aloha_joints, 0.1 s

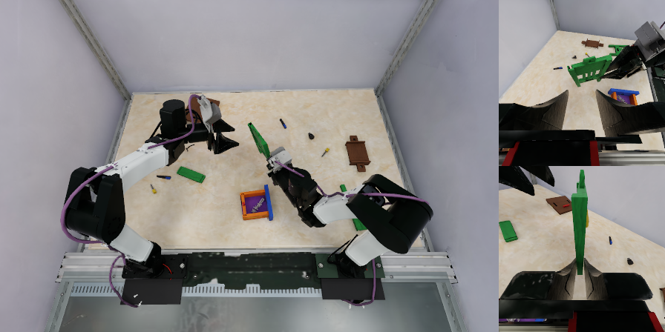R joints 44 91 21 64 17 -11, 322 -71 117, 88 46 -12, 47 -86 19, 14. L joints -18 94 58 15 56 17, 370 51 201, 26 -95 -18, -96 -26 1, 58. Camera -108 -19 862, 48 3 -88, 0 -100 -3
[-0.310, 1.633, 1.018, 0.264, 0.971, 0.305, 0.66, 0.769, 1.585, 0.359, 1.123, 0.289, -0.186, 0.16]

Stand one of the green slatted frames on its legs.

[-0.310, 1.634, 1.021, 0.271, 0.971, 0.309, 0.66, 0.880, 1.640, 0.475, 1.178, 0.558, -0.046, 0.00]
